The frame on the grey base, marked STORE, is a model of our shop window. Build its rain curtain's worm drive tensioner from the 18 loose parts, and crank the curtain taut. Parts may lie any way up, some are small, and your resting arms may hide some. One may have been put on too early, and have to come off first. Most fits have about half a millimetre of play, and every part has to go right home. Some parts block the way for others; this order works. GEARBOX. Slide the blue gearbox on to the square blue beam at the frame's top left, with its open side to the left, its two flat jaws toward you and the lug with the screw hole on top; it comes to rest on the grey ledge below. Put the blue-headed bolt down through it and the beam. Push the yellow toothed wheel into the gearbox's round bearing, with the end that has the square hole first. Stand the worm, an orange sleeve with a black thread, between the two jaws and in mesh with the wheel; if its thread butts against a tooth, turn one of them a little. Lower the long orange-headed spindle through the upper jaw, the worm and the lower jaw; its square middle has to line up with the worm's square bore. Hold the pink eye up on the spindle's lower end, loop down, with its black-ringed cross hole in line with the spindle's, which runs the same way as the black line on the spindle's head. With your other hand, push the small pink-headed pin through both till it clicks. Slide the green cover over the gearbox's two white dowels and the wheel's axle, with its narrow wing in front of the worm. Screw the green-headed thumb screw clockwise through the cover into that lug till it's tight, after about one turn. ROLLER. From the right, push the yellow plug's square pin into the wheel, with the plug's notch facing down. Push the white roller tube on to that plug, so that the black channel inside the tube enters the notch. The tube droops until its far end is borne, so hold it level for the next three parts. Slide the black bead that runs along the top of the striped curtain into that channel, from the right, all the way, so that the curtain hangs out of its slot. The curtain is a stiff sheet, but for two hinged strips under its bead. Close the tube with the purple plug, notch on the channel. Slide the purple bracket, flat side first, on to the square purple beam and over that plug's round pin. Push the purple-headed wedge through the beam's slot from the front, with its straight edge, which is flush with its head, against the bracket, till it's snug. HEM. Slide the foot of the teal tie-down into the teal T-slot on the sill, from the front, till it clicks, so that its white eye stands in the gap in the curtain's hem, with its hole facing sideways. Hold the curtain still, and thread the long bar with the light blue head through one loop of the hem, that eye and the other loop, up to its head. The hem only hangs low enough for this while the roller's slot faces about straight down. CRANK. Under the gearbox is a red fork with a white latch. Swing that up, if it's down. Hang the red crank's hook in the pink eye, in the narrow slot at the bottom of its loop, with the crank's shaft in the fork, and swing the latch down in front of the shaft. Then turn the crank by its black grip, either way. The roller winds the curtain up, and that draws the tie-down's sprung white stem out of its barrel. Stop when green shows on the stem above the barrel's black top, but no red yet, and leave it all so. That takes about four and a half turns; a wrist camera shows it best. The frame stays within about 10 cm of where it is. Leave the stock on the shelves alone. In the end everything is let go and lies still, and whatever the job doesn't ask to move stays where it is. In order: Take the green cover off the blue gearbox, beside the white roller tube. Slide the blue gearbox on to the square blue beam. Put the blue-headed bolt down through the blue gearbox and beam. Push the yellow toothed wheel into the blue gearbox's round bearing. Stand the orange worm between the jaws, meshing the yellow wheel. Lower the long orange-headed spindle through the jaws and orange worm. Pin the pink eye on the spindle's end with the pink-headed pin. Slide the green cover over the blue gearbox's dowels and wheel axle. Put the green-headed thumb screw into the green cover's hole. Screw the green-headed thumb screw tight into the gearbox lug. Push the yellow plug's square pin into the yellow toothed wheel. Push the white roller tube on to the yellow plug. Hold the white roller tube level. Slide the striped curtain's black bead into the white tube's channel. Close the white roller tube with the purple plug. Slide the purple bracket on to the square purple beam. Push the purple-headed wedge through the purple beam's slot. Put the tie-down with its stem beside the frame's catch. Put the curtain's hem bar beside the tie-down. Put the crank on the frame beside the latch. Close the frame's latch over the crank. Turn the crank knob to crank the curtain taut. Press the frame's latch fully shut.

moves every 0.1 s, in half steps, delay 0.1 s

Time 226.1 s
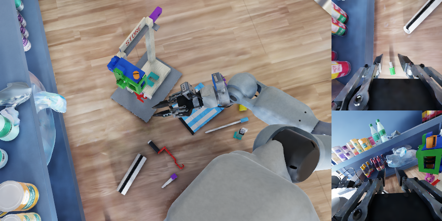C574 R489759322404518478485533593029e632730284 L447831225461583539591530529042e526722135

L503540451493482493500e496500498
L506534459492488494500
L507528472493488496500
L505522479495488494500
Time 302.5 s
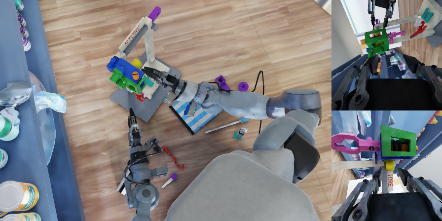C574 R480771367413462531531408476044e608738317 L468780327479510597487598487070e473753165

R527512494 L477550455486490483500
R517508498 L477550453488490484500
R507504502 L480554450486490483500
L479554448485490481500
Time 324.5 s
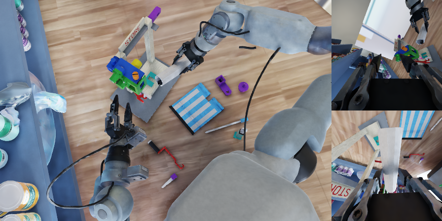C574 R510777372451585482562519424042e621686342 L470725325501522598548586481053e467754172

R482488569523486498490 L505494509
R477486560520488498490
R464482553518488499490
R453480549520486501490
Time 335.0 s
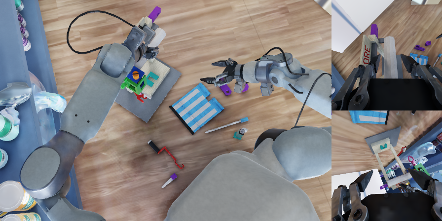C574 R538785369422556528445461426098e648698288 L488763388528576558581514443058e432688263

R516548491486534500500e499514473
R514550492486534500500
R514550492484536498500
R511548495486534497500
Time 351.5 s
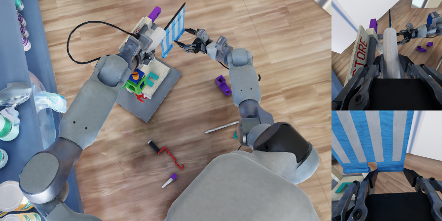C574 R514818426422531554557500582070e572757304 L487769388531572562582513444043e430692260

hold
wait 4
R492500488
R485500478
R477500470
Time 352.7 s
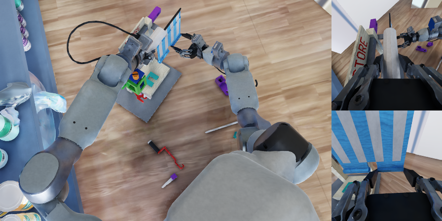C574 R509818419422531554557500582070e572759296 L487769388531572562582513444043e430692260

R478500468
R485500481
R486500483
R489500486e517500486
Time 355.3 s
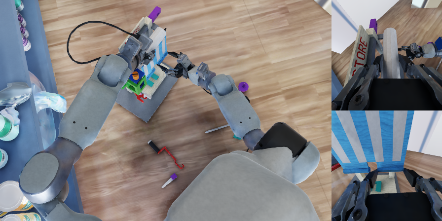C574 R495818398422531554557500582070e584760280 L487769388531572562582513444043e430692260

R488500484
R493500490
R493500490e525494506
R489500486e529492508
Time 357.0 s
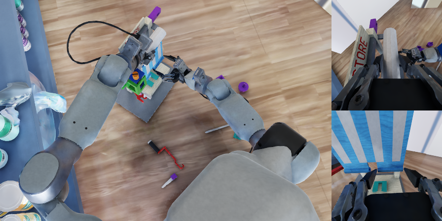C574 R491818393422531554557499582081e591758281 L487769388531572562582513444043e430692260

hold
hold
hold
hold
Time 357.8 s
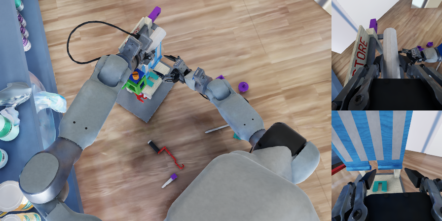C574 R491818393422531554557499582081e591758281 L487769388531572562582513444043e430692260

hold
hold
hold
hold
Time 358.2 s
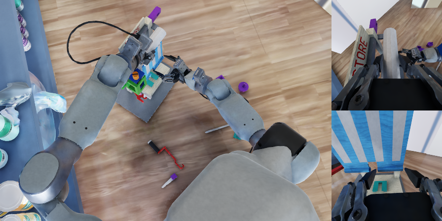C574 R491818393422531554557499582081e591758281 L487769388531572562582513444043e430692260

hold
hold
hold
hold
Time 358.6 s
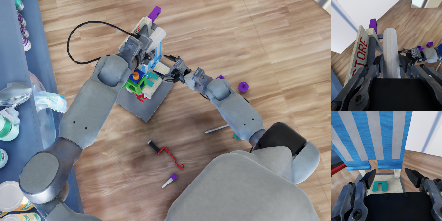C574 R491818393422531554557499582081e591758281 L487769388531572562582513444043e430692260

hold
hold
hold
hold
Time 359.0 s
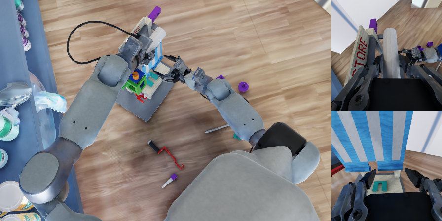C574 R491818393422531554557499582081e591758281 L487769388531572562582513444043e430692260

hold
hold
hold
hold
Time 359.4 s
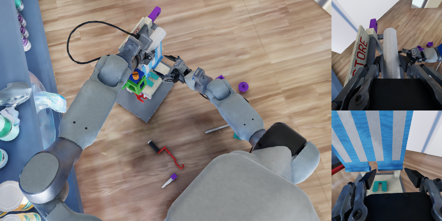C574 R491818393422531554557499582081e591758281 L487769388531572562582513444043e430692260

hold
hold
hold
hold
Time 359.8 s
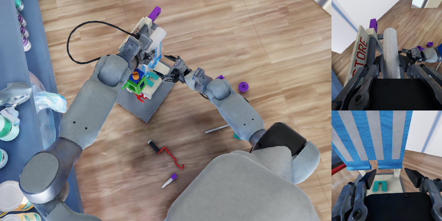C574 R491818393422531554557499582081e591758281 L487769388531572562582513444043e430692260

hold
hold
hold
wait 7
R519492488500500500488
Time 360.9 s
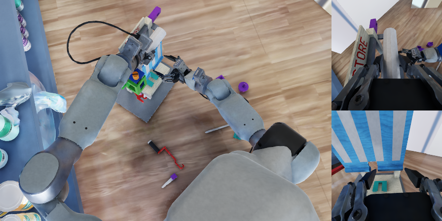C574 R491818393422531554557499582081e592758280 L487769388531572562582513444043e430692260

R538484473500500500488
R552480468500500500491
R552478468e562476472
R557476476490502490500e573468484
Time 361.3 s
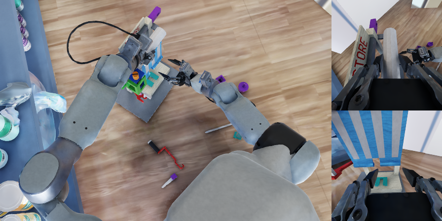C574 R500815388422531554557500582070e599755276 L487769388531572562582513444043e430692260

R562478478478502479500
R563470488477502481500
R568472496481502482500
R554484499486502485500
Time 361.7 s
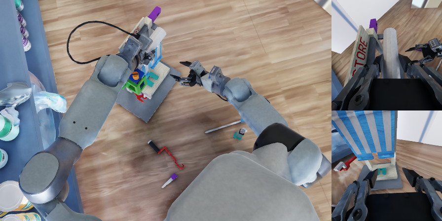C574 R513813384428551548559506581070e611749274 L487769388531572562582513444043e430692260

R555490500488502487500
R562496499483502485500
R571496505485502484500
R569496506486502485500
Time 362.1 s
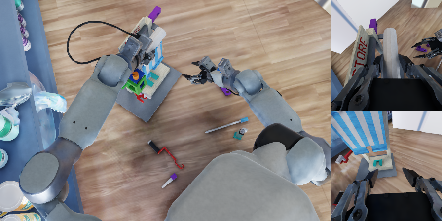C574 R525812384435563542560509579070e619744276 L487769388531572562582513444043e430692260

R573502505488502484500
R573504505488504484500e546458528
R572506507488502484500e547454533
R576512505489500483500
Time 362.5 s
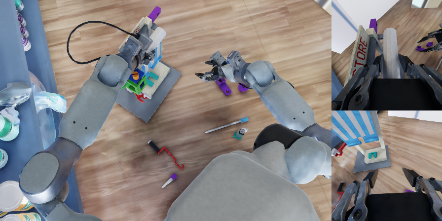C574 R539813384443574536563510577070e626737281 L487769388531572562582513444043e430692260

R573512505488502484500
R575514507488502484500e537454534
R575512509491502484500e540446539
R578518507492502483500
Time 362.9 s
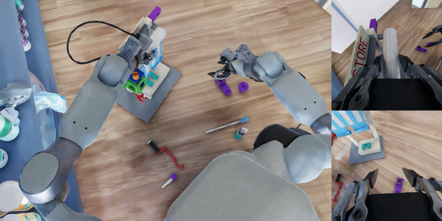C574 R554815386452582530564509576070e633729287 L487769388531572562582513444043e430692260

R576522502491500484500
R576520505489500486500e527446540
R576518508491502484500e528440548
R579522505491500481500
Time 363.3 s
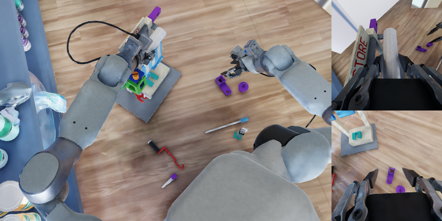C574 R568819387461589525566508575070e637720294 L487769388531572562582513444043e430692260

R578524501489500483500
R575522504491500484500
R573524505492498483500e513444549
R575524504492498483500e510436557
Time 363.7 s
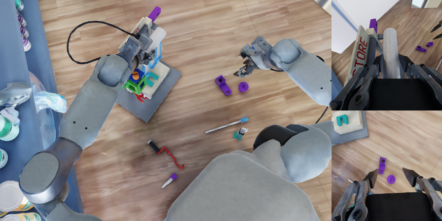C574 R582823387470594518566506575070e640711302 L487769388531572562582513444043e430692260

R579524502492498483500
R579528497491500484500
R576528500491498484500e494460547
R573524505493498484500e490458553
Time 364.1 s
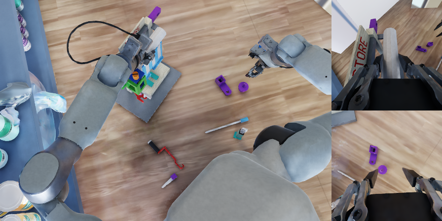C574 R596828388480597512566504575070e640703311 L487769388531572562582513444043e430692260

R578526504492496483500
R577530497491498484500
R568526502492498486500
R541514506496498490500e486488529
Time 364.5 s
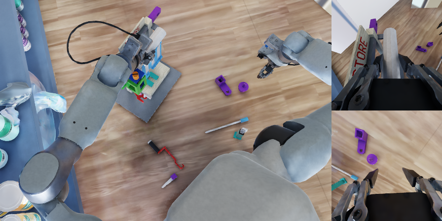C574 R610833388491599506564501577070e638698318 L487769388531572562582513444043e430692260

R531512504496498493500e488490525
R532514502496498493500
R534516498496500493500
R525510501497500494500
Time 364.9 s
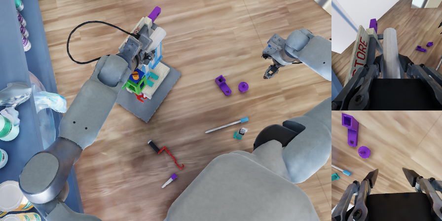C574 R617835388496600503563500577070e635698322 L487769388531572562582513444043e430692260

R518508499
R514508500497498497500
R514508500e497522491
R513506502499500499500e499524487
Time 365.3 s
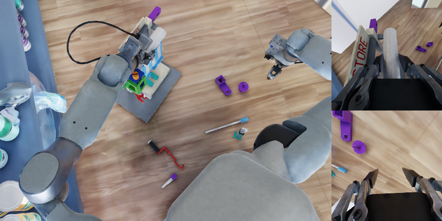C574 R621837388499600501562500578070e634700322 L487769388531572562582513444043e430692260

R510506502499502499500
R507504504
R503504503
hold
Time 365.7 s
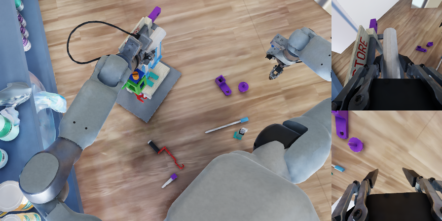C574 R623837388500600500563500578070e634702321 L487769388531572562582513444043e430692260

hold
hold
hold
hold
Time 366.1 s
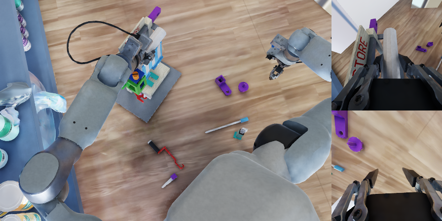C574 R623838388500600500563500578070e634702321 L487769388531572562582513444043e430692260

hold
hold
hold
hold
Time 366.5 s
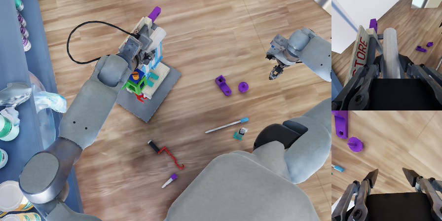C574 R622838388500600500563500578070e634702321 L487769388531572562582513444043e430692260

hold
hold
hold
hold
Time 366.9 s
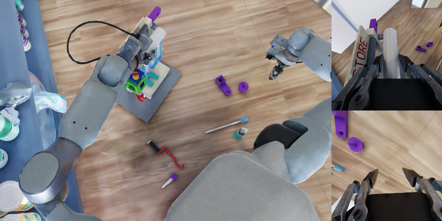C574 R622838388500600500563500578070e634702321 L487769388531572562582513444043e430692260

hold
hold
hold
hold
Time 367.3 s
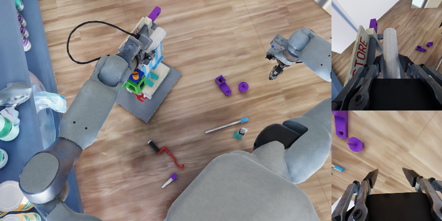C574 R622838388500600500563500578070e634702321 L487769388531572562582513444043e430692260

hold
hold
hold
hold
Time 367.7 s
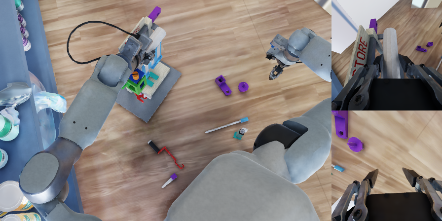C574 R622838388500600500563500578070e634702321 L487769388531572562582513444043e430692260

hold
hold
hold
hold
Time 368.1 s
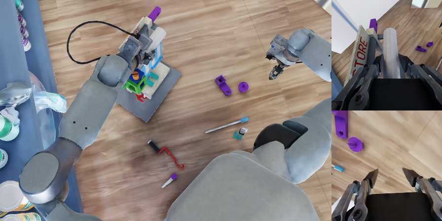C574 R622838388500600500563500578070e634702321 L487769388531572562582513444043e430692260

hold
hold
hold
hold
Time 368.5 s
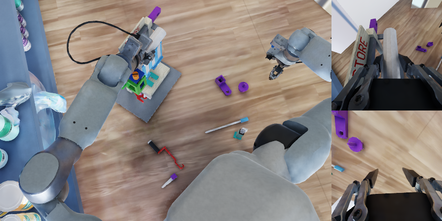C574 R622838388500600500563500578070e634702321 L487769388531572562582513444043e430692260

hold
hold
hold
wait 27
R488500493511512500469
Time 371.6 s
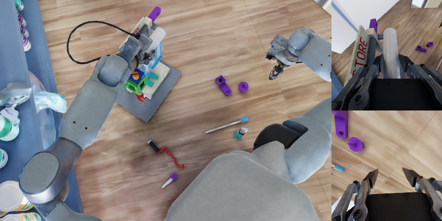C574 R622838388500600500563500578070e635703319 L487769388531572562582513444043e430692260

R475500488521524502469
R461500470521528505478
R458496473524528505494
R453494476525528506500e525512430
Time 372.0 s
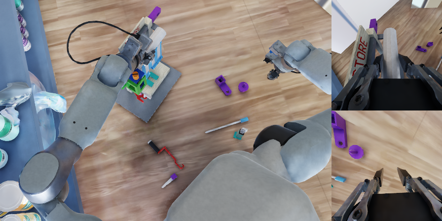C574 R617838385501599517577489563040e640706308 L487769388531572562582513444043e430692260

R448494474525528506500e519510436
R451494472525526504500
R446498466524526505500
R444496470525528506500e498536433
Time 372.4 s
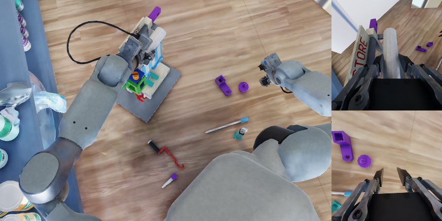C574 R610838380504594534588481544040e642712293 L487769388531572562582513444043e430692260

R439492475525528506500e493530449
R444494470524526505500
R442500464522528506500
R444498470525528506500
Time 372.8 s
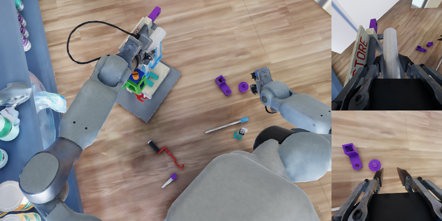C574 R600837375510586550595477520040e639721279 L487769388531572562582513444043e430692260

R443498474525528506500e462554448
R448500474524530505500e456554453
R450500476524528505500
R453502476524528505500
